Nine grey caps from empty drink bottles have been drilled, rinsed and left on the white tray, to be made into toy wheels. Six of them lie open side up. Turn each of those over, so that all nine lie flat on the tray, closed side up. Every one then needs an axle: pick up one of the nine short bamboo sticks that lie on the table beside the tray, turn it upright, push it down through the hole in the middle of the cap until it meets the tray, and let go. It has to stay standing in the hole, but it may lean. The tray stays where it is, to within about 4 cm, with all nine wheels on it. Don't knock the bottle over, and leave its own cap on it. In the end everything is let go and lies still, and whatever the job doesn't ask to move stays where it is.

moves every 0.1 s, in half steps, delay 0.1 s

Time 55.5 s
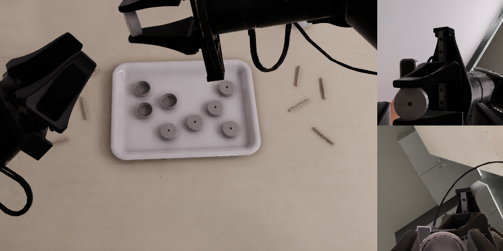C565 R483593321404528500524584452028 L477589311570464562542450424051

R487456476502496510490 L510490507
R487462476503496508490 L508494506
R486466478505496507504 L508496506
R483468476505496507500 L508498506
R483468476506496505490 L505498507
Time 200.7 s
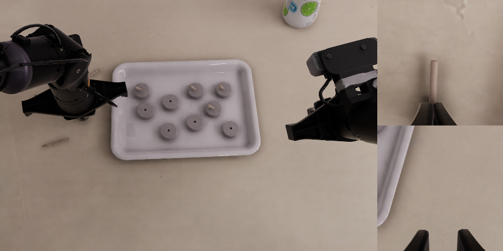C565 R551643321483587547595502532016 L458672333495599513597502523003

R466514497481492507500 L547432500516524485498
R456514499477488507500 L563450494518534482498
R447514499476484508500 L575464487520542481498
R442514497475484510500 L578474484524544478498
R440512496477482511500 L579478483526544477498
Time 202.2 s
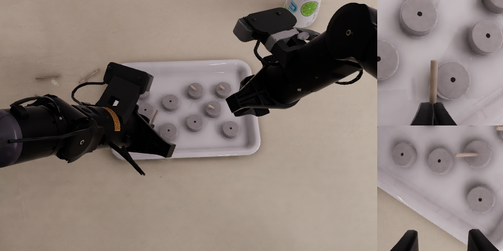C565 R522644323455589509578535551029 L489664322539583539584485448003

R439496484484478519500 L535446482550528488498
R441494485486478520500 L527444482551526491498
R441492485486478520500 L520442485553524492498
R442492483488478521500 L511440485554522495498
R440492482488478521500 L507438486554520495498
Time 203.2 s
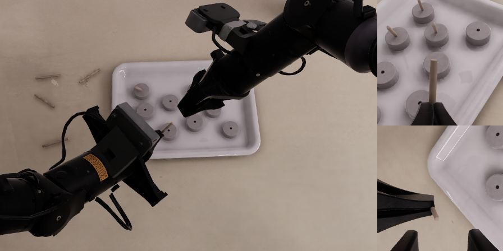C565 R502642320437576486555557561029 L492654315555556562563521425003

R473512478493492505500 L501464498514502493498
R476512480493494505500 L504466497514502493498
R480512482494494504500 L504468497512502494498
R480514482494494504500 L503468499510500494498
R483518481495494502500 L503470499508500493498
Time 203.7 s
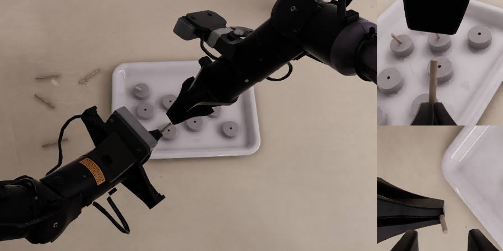C565 R498643318436574482551560562029 L492653315555553564562525426003

R484516481495496502500 L504472500508500493498
R487514485 L504472500508500493498
R490512489 L504478500507500495498
R494510490 L502486501
R494510490 L500494500
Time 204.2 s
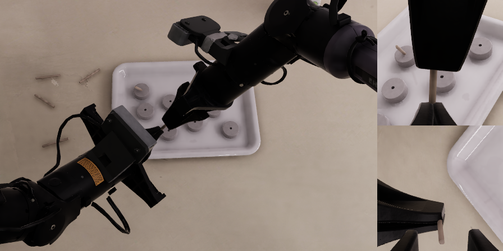C565 R497644317436574480550560562029 L493650315557550566563526427003

R494510490
R495508493
R497506496
hold
hold
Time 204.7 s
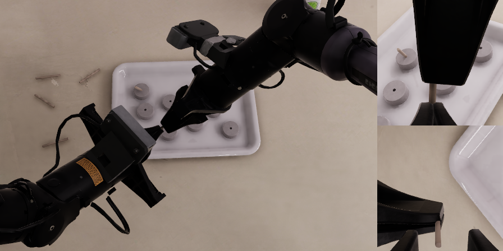C565 R496646316435573479550562561029 L493649315557549566563526427003

hold
hold
R498498499
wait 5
R500498500500500500471
R500498500500500500471
R500498500500500500484
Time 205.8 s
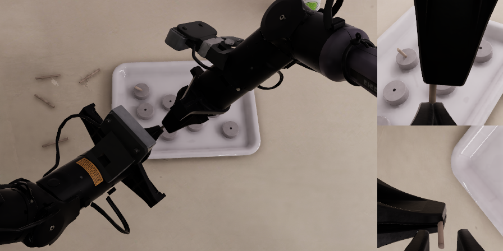C565 R496646315435573479549562561002 L492649315557549566563526427003

hold
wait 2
L500500500498500499515
L500500500500500500515
L500500500500500500511
hold
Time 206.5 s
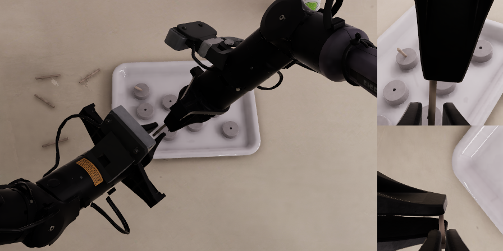C565 R496646315435573478549562561002 L492649315557549566563526427016

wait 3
R513492511503500499498 L484492492499500502500
R526486519504502497498 L470486484498498504500
R528498520506504487498 L450502503491494514500
R524510514509504477498 L436524527484490524500
R515514505509504477498 L441532536482490524500
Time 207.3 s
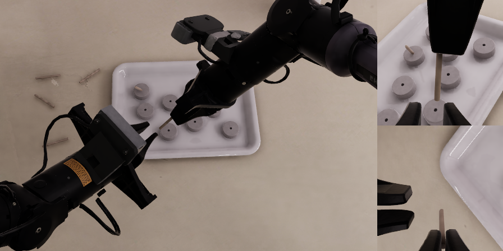C565 R500646318439577481554558561002 L486649315553553566563528427016

R505518507511504477498 L443528541482490523500
R499518506515504478498 L442524548483492521500
R497520507516506476498 L436526551481490522500
R496518509520506476498 L429528546477494525500
R492516512522508477498 L426532540474496525500
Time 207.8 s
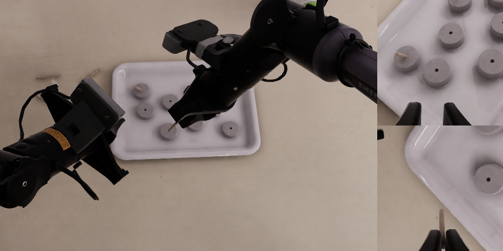C565 R501650319450586488563545563002 L474653323540567563564529429016

R491512514523506480498 L427532532474498525500
R486508515529506481498 L423532521470502526500
R482504518534506481498 L420532515466506528500
R485500517528506487498 L439526506473508520500
R478496518531506491498 L444522496471512519500
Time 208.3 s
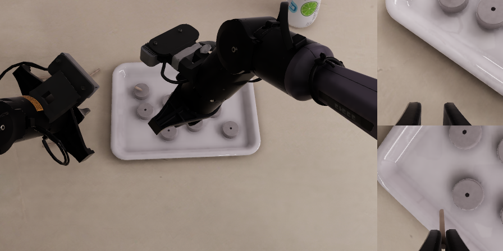C565 R497653322464593507570522568002 L457659329526584548560525424016

R469494518535504492498 L446520487466518519500
R454502527542502496498 L449516478462522519500
R442514532545498499498 L452514470459528520500
R457534535532498502498 L456508463460532519500
R476552533520498501498 L458506462461530517500
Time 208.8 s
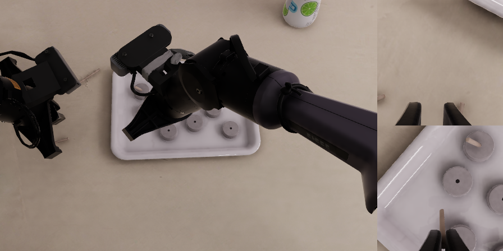C565 R489653327466590529571504570002 L449661326521594528547515413016

R493550523507500499498 L466504468470522512500
R500538513 L475516474476516508500
R503524508 L478524481481512507500
R503518508 L481528484484510506500
R505518509 L482526487485508504500
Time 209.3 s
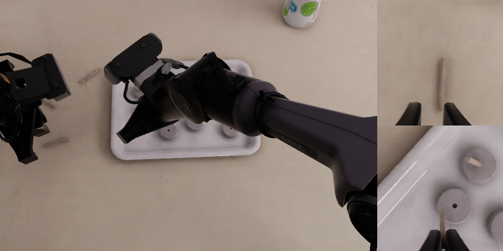C565 R487660330466588533571501571002 L443663321517598509534503406016

R505514507 L486518491489506504500
R505512504 L492516494492504503500
R505508503 L494516495495502502500
R504508502 L495520497
R504508502 L495522496
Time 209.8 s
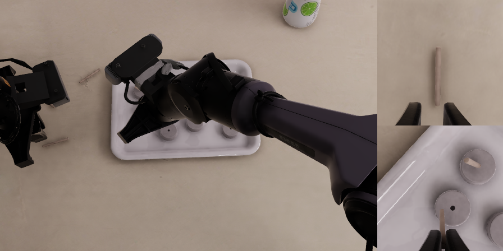C565 R487661330466588533571501571002 L442666320516598506531500405016

R504508502 L494522495
R504506502 L495518493
R504504502 L495514493
L496510494
L497510492
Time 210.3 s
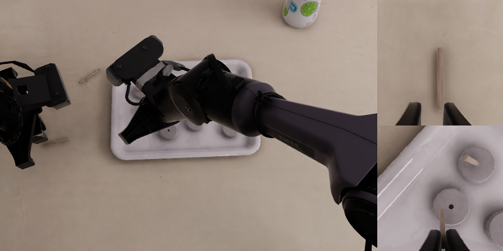C565 R488662331466588533571500571002 L442667320516599506531501405016

L497510492
L496510494
L496508494
L498504495
L500502496
hold
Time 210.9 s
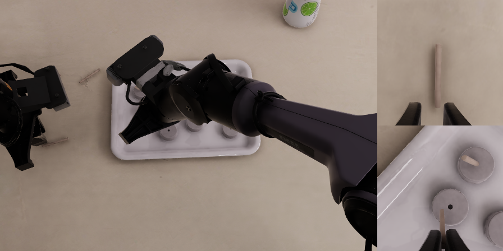C565 R488662331466588533571500571002 L442669319516599504531499405016

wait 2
R501502507 L507512499
R500504513500502500498 L512524497498498499500
R498502513 L512522499
R497500512 L510520503
R496500509 L507518503
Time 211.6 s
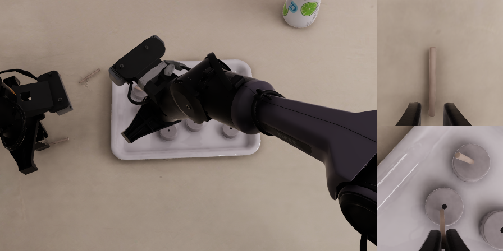C565 R489663332467589533571500570002 L442672318516599502532497405016

R497502507 L505520503
R496502505 L505518503
R496502503 L505514503
R498504499 L505510503
R501506498 L505506503
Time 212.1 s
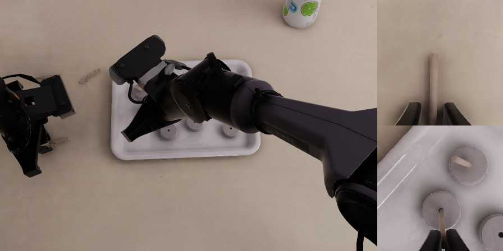C565 R488664333467588534571500570002 L442675318516599503533497406016

R501508498 L504506502
R502508496 L504506502502502501484
R502506496 L504506502502500501484
R502508496 L504506497500500500495
R500510496 L504504495
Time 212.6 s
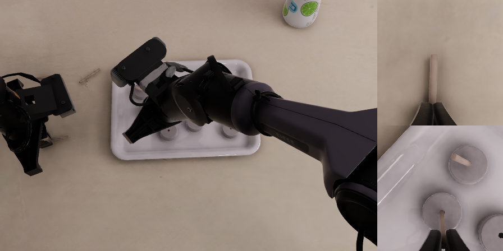C565 R489665333467588534571499571002 L442675319516599504533499406002

R500512496 L504504495
R499514497 L504504495
R500512496 L504504495
R500512496 L502504496
R500512496 L502504496
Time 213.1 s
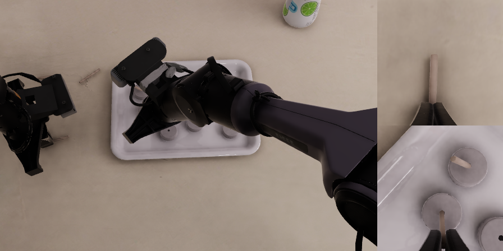C565 R488665333466587535571499571002 L443675319517599505533499406003

R501512494 L502504496
R501510494 L500504496
R501510494 L500504496
R503510495 L502504496
R503508495 L502504496
R503506495 L500504496
R503506495 L500504496
R503506495 L502504496
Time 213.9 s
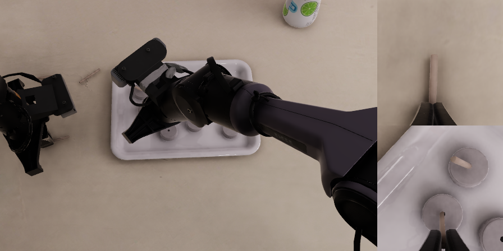C565 R488666333466587535571500570002 L443675319517599505533499406003

R502506496 L502504496
R502504496 L500504496
R502504496 L500504496
R502504496 L502504496
R502502496 L502504496
L502504496
L500504496
R500508500 L502486496
R497512501 L504468497
R497512501 L508442506505496498498
R497510501 L511414519512490497498
R499510502 L509422527515490496498
R500508500500502500514 L517442539524484496498
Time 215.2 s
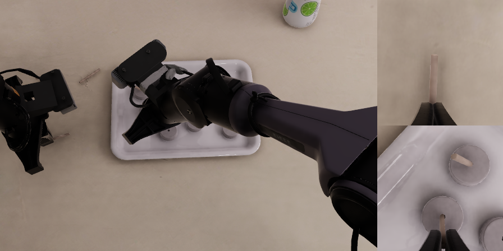C565 R488667333466587535571500570002 L444669319517598506536500407002

R498508499501500498510 L522462546532476493498
R501492498500500500506 L530472554538470490498
R498458504 L530480557543468485498
R515426511502504505500 L542480551544472481498
R534406516497508505500 L554474546543474479498
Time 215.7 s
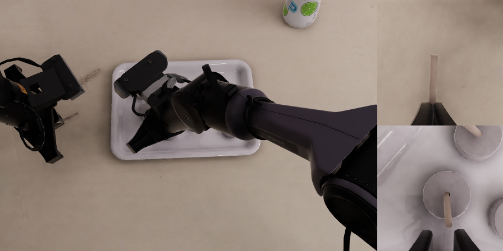C565 R491670330470591530571500570012 L451667326520593529551516416002

R533416518497508505500 L544470534535482483498
R548430525491512509500 L555464524534486481498
R558440528483514512500 L567460517536490475498
R551448527485512513500 L565460513533492478498
R542446523485510517500 L568456506532496475498
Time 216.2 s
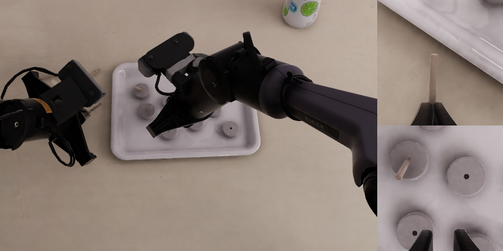C565 R503663330472594519577510563012 L463665328527583549560526424002

R530446516486506520500 L572452497531498473498
R526444515486504520500 L577450492529500472498
R516440508487500523500 L578446484529506472498
R505438503488498525500 L577444477527508471498
R496436498490494526500 L578442471526508468498
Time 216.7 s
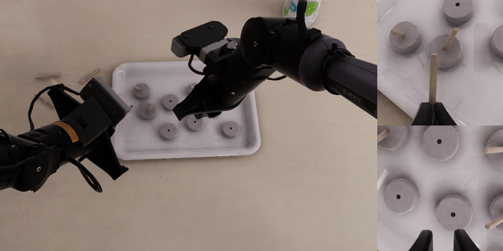C565 R509659328463593503577528558012 L477660324539570560562528427002

R494444504497496521500 L557450483520504476498
R484436497497492525500 L554448479519504474498
R476426486494488531500 L556446471518506471498
R477432491498490528500 L545452475517506475498
R472426489499486530500 L537454482513504477498
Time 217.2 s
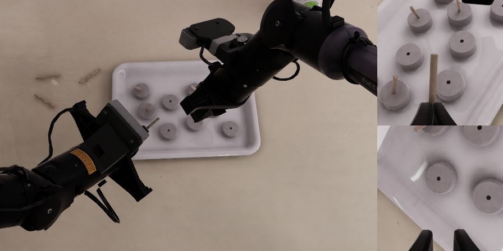C565 R506653323450586490568546557012 L488656316552557564561528426002

R470426488501486531500 L528458489511502481498
R473430492501488529500 L523460493508502484498
R473444492504490524500 L516466499506500487498
R472458493504492520500 L511470505505500489498
R474466494505494518500 L508472506504498491498
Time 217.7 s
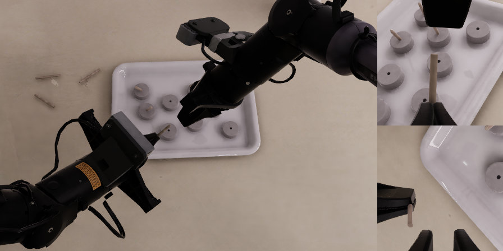C565 R501647318440577480556558559012 L491653314556553564561527425002

R474472494506494516500 L507472508504498491498
R479476497506496512500 L507472508506500492498
R484484497505498507500 L507474508506500492498
R486490498505498504500 L507478508505500494498
R486494498505500504500 L504484506
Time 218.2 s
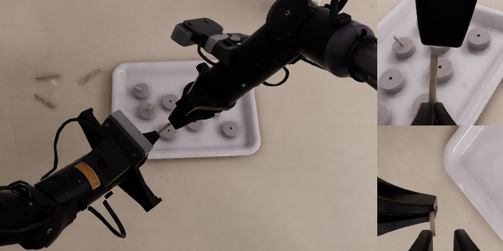C565 R498646316436574478551562560012 L491652314556551565562526426002

R485496499505500504500 L505490504
R488494503505500504500 L505492504
R488492506507500503500 L505492504
R492488512507502503500 L503494504
R495484515509504504500
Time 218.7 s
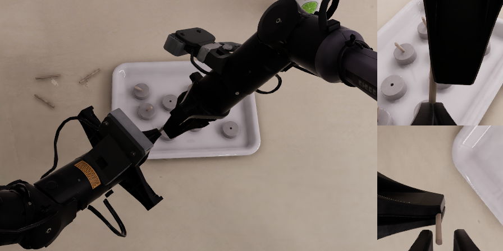C565 R496647313437573475549563560012 L492650314557549565562526426002

R495484515509504504500
R495484515509504504500
R496484513507502503500
R497486510505502503500
R499488506
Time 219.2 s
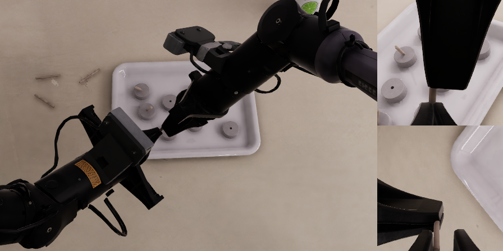C565 R496647314436573477550562560012 L492650315557549565562526426002

R499488506
R500492504
R500496504
hold
hold
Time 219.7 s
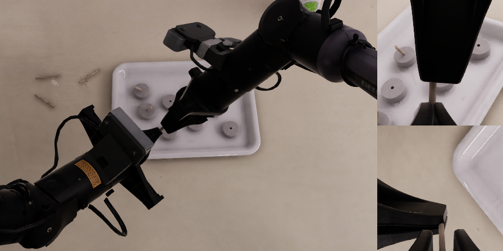C565 R495646315435573479549562561012 L492650315557549565562526426002

hold
hold
hold
R500502500500500500488
R501500498500500500488
hold
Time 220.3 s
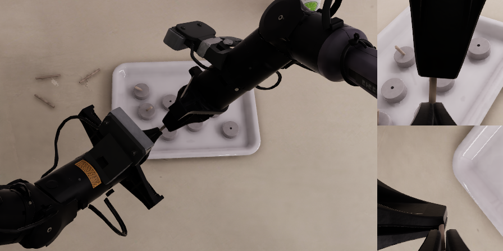C565 R495646315435573479549562561002 L492650315557549565562526426002

hold
hold
L500502500500500500515
L500502500500500500515
L500502500500500500511
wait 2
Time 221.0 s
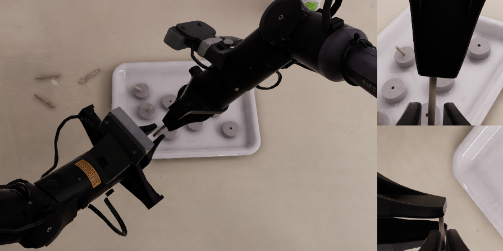C565 R495645315435573479549562561002 L492650315557549566562526426016

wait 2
R514496509501500498498 L486492493497498501500
R526490519503502495498 L470484488495496502500
R530498521504504487498 L460494514488490507500
R528508516508506479498 L455514543481484513500
R522514510507506477498 L460524556480482515500
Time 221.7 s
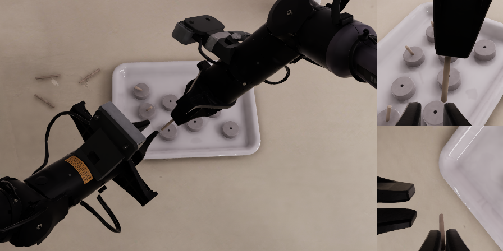C565 R499645318437575482553559561003 L489648316555551566564525428016

R515520511509508476498 L463520564481484513500
R508524511512508475498 L457524566479484512500
R505524509515508474498 L452526568477484511500
R504518506511506481498 L467522546482490509500
R503516508512506484498 L462520542482490509500
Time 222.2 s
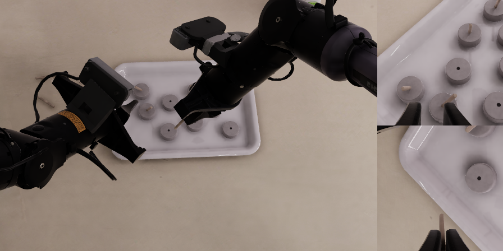C565 R502650320451586491565544562003 L479651331541564565573520435016

R504516511513508482498 L454522545480490508500
R505518513517510479498 L442524556477488511500
R504514511514508485498 L459518540482492509500
R499510511516506485498 L456520537480492510500
R496506513520506485498 L448522539476492508500
